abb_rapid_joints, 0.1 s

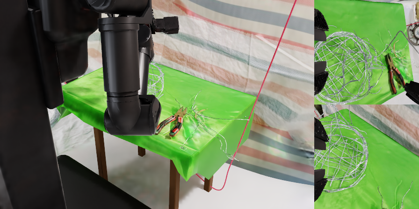R joints 11 -14 27 -147 -95 8 -90, 318 -34 207, 50 30 -81, -58 -58 -57, 33. L joints -43 53 -40 -99 11 21 -80, 453 174 210, -5 -63 -77, -99 15 -6, 34. Camera -578 -798 755, 66 52 -54, 62 -78 0
T_ROB_R: MoveAbsJ [10.8,-14.3,27.5,-147.3,-94.6,8.5,-89.7], vmax, fine, tool0;
T_ROB_R: g_MoveTo 32.5;
T_ROB_L: MoveAbsJ [-43.4,52.8,-40.2,-99.5,11.1,21.0,-80.4], vmax, fine, tool0;
T_ROB_L: g_MoveTo 33.6;

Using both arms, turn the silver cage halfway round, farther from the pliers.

T_ROB_R: MoveAbsJ [11.7,-8.9,32.8,-144.3,-89.8,3.6,-89.2], vmax, fine, tool0;
T_ROB_R: g_MoveTo 31.5;
T_ROB_L: MoveAbsJ [-50.0,46.8,-44.7,-89.4,6.9,12.5,-88.3], vmax, fine, tool0;
T_ROB_L: g_MoveTo 31.7;
